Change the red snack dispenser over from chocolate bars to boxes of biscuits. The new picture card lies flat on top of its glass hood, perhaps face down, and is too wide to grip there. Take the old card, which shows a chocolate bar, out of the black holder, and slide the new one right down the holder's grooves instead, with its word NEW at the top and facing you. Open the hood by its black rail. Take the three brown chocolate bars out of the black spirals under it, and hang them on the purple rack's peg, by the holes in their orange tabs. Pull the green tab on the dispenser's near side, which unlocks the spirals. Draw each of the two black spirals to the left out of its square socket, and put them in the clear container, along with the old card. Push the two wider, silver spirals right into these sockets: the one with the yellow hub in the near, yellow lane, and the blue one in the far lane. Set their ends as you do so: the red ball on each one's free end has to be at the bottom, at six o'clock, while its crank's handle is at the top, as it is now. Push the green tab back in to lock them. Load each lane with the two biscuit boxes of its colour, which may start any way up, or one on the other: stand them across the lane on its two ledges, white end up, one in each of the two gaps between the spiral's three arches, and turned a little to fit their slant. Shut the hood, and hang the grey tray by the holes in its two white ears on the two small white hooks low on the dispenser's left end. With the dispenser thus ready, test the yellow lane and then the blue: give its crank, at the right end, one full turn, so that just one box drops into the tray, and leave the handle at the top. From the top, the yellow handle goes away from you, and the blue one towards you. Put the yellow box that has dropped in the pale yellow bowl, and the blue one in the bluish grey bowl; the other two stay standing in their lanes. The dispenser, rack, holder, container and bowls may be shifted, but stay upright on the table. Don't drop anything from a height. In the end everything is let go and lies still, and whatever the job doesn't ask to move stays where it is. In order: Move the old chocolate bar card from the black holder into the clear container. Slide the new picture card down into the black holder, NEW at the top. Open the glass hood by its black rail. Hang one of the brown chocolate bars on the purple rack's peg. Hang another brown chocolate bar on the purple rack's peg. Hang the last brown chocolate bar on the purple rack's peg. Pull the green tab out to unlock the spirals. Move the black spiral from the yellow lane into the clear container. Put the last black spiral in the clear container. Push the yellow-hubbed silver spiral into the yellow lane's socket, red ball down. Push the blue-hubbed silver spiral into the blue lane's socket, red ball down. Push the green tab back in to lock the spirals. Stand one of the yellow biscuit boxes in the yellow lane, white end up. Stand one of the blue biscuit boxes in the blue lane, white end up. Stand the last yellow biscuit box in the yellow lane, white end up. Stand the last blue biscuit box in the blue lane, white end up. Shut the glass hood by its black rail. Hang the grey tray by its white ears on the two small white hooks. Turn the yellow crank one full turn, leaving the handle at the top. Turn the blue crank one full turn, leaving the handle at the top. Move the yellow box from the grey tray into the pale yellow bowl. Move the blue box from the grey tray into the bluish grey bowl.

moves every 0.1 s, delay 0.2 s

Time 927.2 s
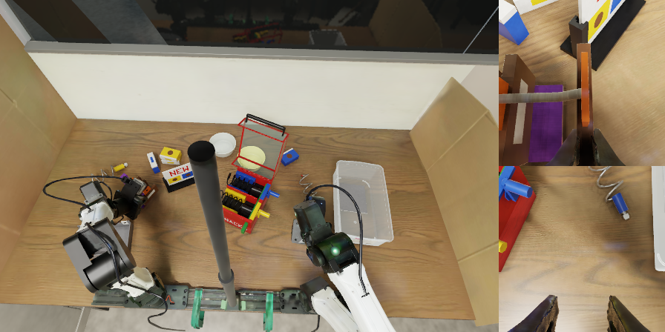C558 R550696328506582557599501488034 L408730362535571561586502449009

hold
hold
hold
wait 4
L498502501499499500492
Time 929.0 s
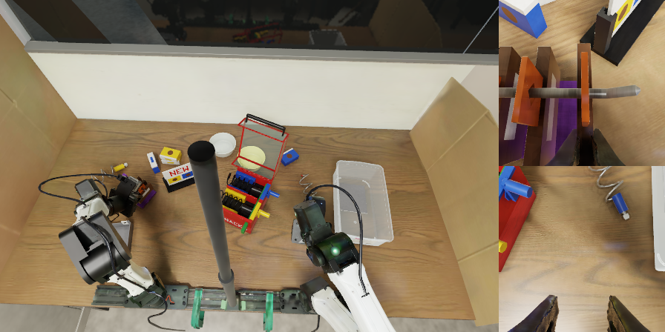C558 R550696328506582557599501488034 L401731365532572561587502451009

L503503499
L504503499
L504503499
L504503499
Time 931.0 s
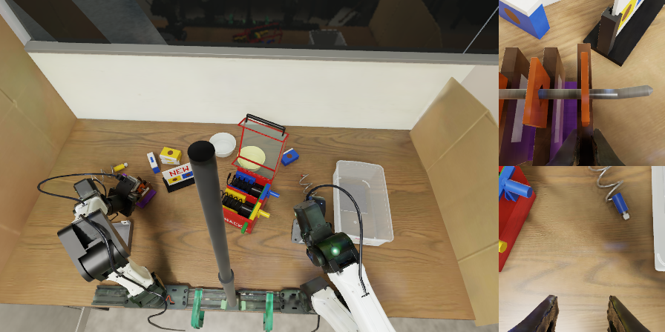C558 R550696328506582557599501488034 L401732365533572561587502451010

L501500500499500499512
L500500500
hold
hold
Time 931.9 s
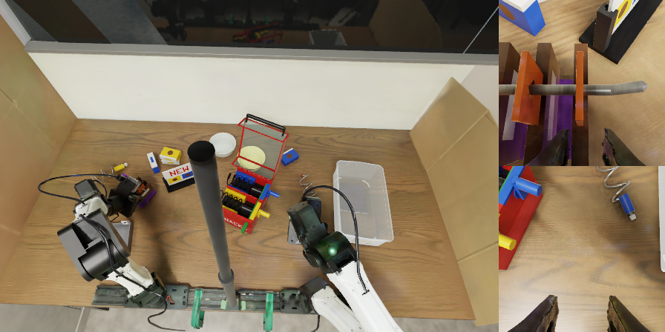C558 R544697328504582557600501491034 L403733364535573559587498451024

R468517500502517501500 L484470490505500505500
R473514500503517501500 L484467494507501507500
R471511501504516502500 L484467495508502507500
R467509501504515503500 L486470494507502506500
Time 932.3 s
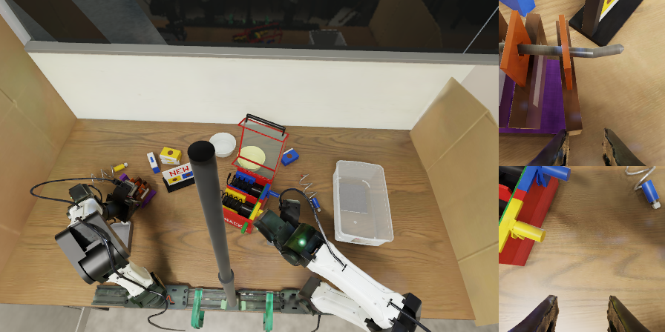C558 R531705327512583554598497482034 L400729357537574557588493452024

R467507501504514504500 L487473495506502506500
R466509501504514503500 L489477500507502507500
R463510501504513503500 L491481503507501507500
R466510500504512503500 L494485504505501506500
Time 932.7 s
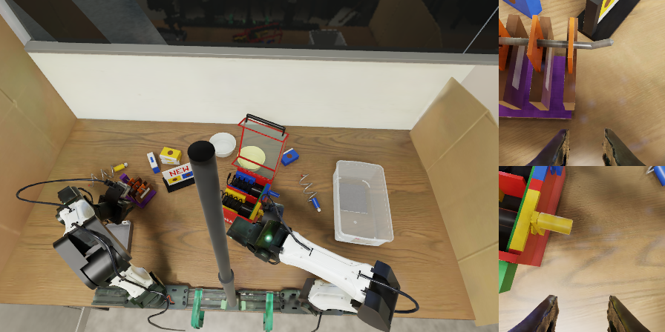C558 R521708327517583553596497473034 L398725355537573558587494452024

R467510500504511503500 L494486503505500505500
R467509500504510503500 L494487503504500505500
R469509500503509502500 L494487503504500505500
R478507499503507502500 L495489503504500504500
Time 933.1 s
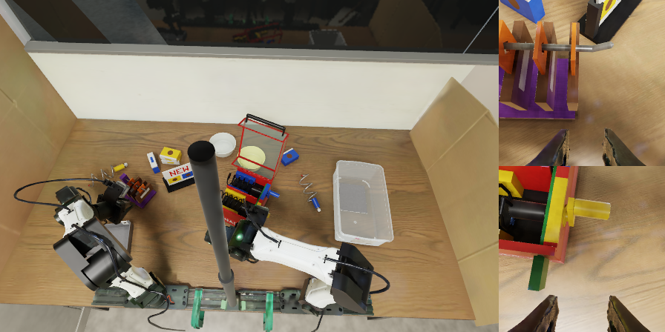C558 R509712327521582552593499464034 L398724355536573559587496451024

R483507500503506501500 L495493503503500503500
R486507501502505501500 L497497502
R486508501502504500500 L499498501
R489507500502503500500
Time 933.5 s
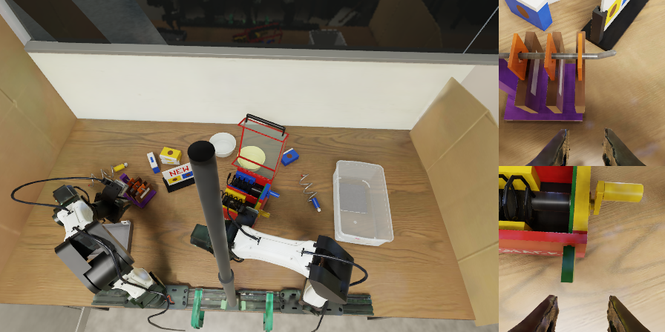C558 R503715327523582552591501458034 L397722355534572561587501451024

R492507501
R496508503
R498509504
R501511505
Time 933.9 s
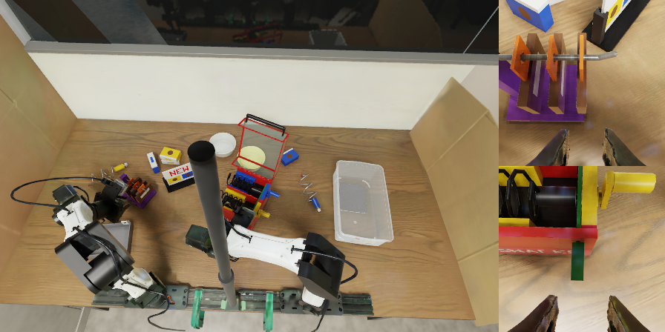C558 R500717327523582552590502456034 L397722356534572561587501451024

R503513504501500497500
R506512503500500495500
R507511501500500494500
R507510501500500495500
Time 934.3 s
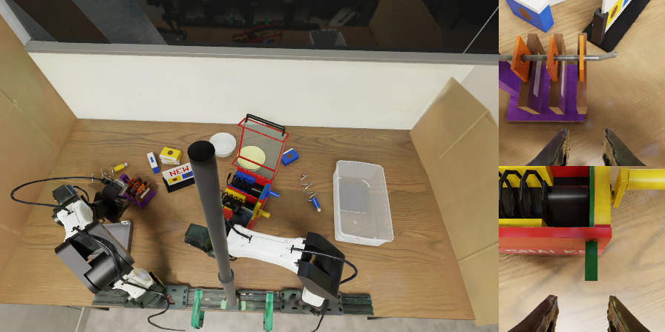C558 R499717328522582552589505455034 L397722356534572561587501451024

R506509501500500495500
R507509500500500495500
R506508500500500495500
R505507500500500496500
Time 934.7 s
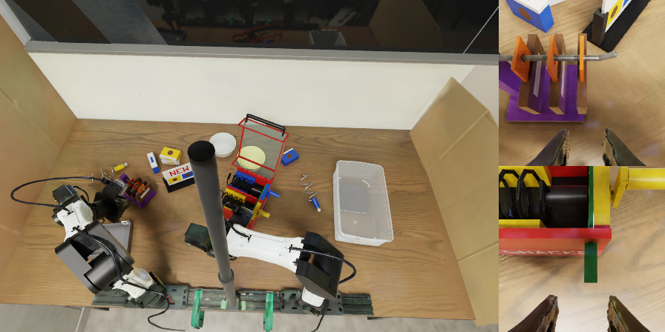C558 R499718328523582552589504455034 L397722356534572561587501451024

R503504501
R502502500
hold
hold
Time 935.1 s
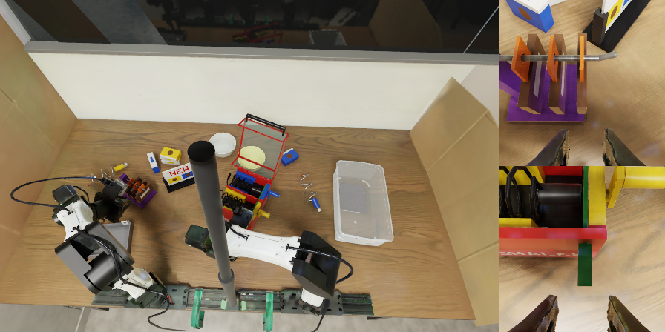C558 R500720328525581552589501455034 L397722356534572561587501451024

hold
R501504503
R502509505
R504512507
R504513508
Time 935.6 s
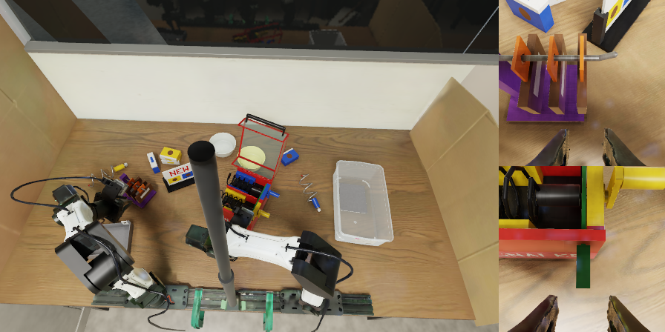C558 R501721329525581552589502454034 L397722356534572561587501451024

R504513508
R504513508
R504512507
R504512507
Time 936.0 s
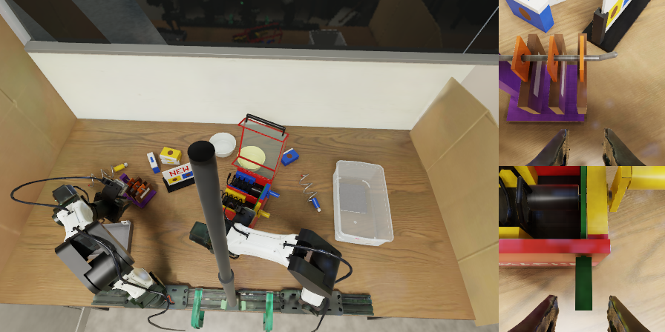C558 R502726332526581552589502454034 L397722356534572561587501451024

R502507505
R501503502
hold
hold
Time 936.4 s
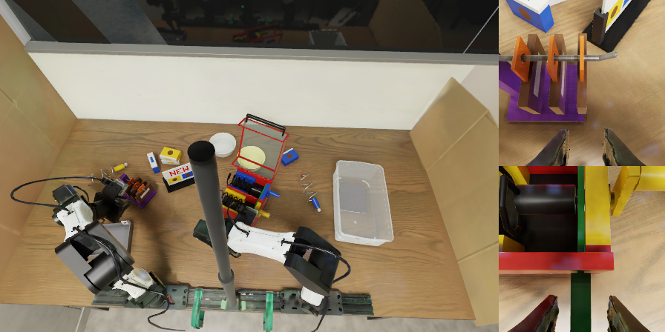C558 R504729334526581552589501454034 L397722356534572561587501451024

R499500501500499501466
R499500501500499501466
R500500500500499500489
R500500500500499500488
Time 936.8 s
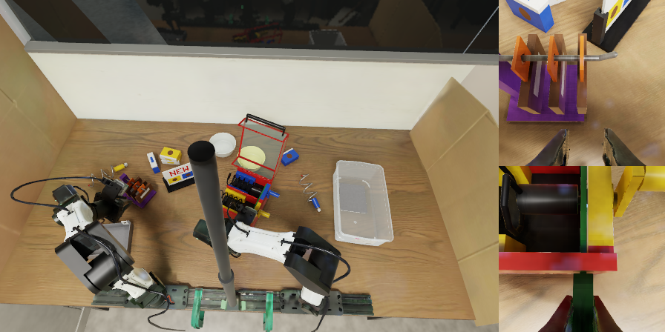C558 R503729334526581552589501454012 L397722356534572561587501451024

R500500500500499500488
R504500499500497500490
R508500498500494500490
R512500496500492499490
R516500495499491498490
R518501495499491498490
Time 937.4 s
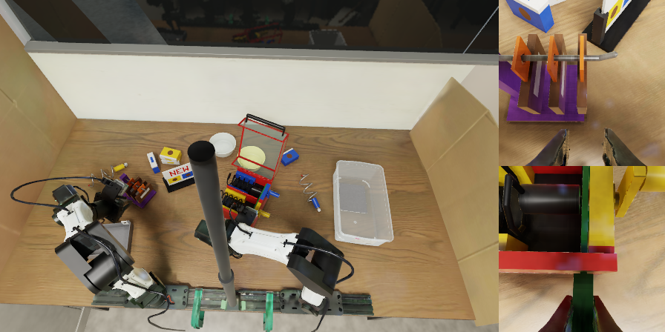C558 R504729334522581554591503458012 L397722356534572561587501451024

R519501494498491497490
R519501494498491497490
R518501494498491498490
R518501494498491498490
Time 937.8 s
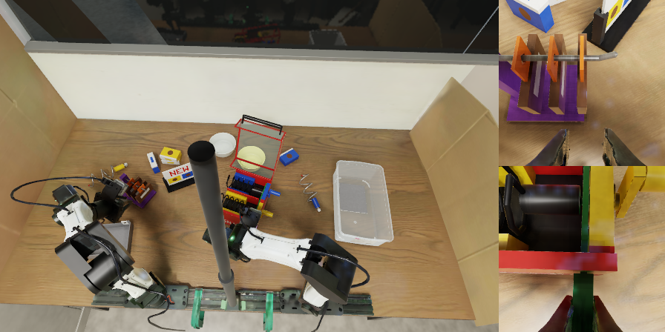C558 R508729333518581556594503466012 L397722356534572561587501451024

R518501493498491498490
R518501493498491498490
R519501493497491498490
R519501493497491498490
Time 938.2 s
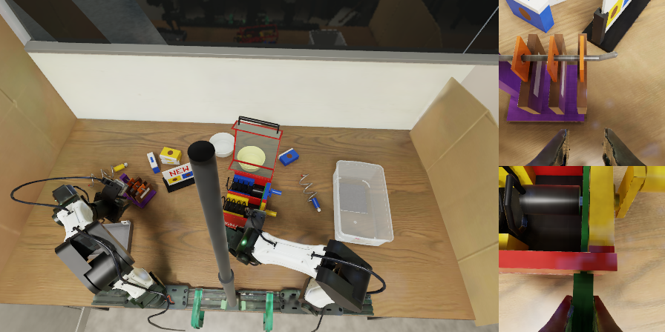C558 R512729332513580558597503475012 L397722356534572561587501451024

R518501492497491498490
R518502492498491498490
R517502492498491498490
R517502492498491498490
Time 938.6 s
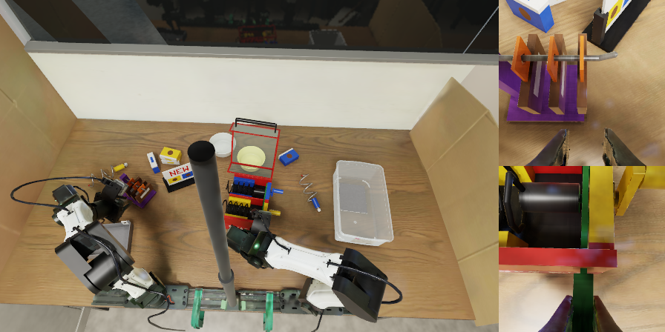C558 R517729331508580559599502483012 L397722356534572561587501451024

R517502492498491498490
R517502493498491498490
R516502493498491498490
R512502494498493498490
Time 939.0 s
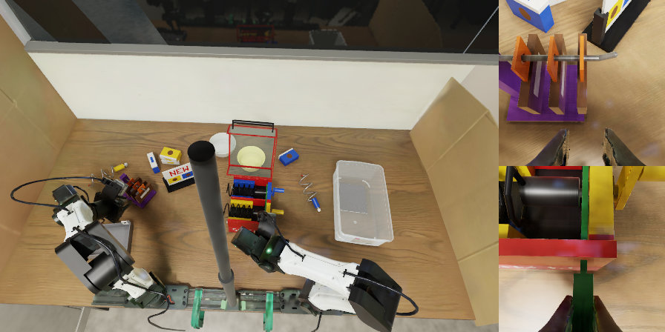C558 R521729330503580559600502492012 L397722356534572561587501451024

R507502496498496498490
R504502497498497498490
R504502497498498498490
R504502497498498498490
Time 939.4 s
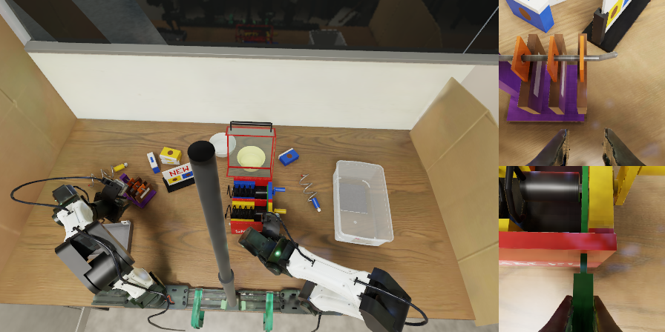C558 R523729329501581559600502495012 L397722356534572561587501451024

R504502496498498498490
R503502496498498498490
R503502497
R502502497
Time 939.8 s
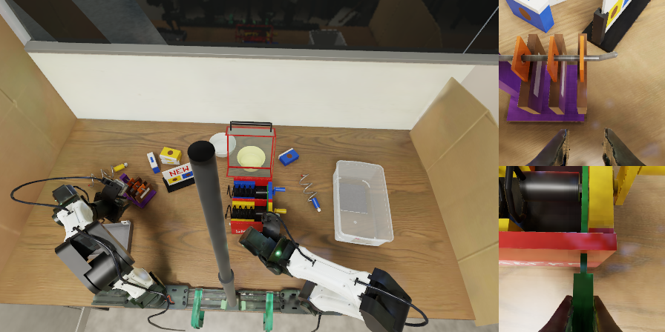C558 R523729329501581559600502496012 L397722356534572561587501451024

R502502497
R501502498
R501502498
R501502498
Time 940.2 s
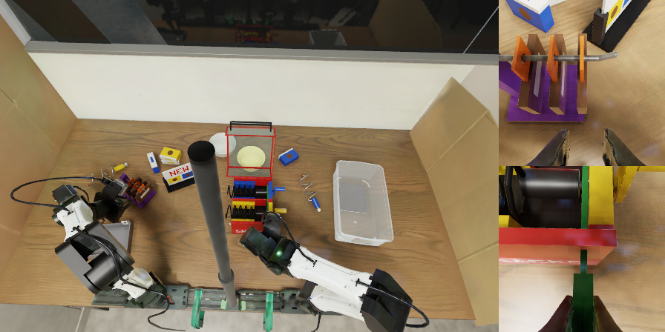C558 R524729329501581559600502496012 L397722356534572561587501451024

R501502499
R501501499
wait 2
R500501499500499500534
R500501499500499500534
R497499501501501502522
R490492506503503507500
R490492506503503507500
